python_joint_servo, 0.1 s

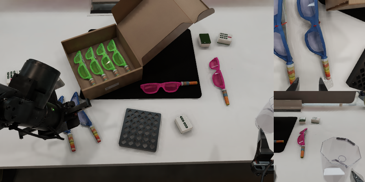R joints 1 1 1 -12 3 -1, 239 -311 133, 97 -5 -22, -4 -100 4, 88. L joints -23 88 55 -37 5 -41, 295 161 70, 24 -23 -94, 27 -92 29, 21. Camera 72 3 603, 51 -1 -86, -1 -100 0
right.servo_j([0.015, 0.020, 0.026, -0.215, 0.055, -0.013])
right.gripper.move(0.088)
left.servo_j([-0.396, 1.529, 0.955, -0.648, 0.094, -0.719])
left.gripper.move(0.021)

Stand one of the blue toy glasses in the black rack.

left.servo_j([-0.382, 1.616, 1.046, -0.748, 0.179, -0.768])
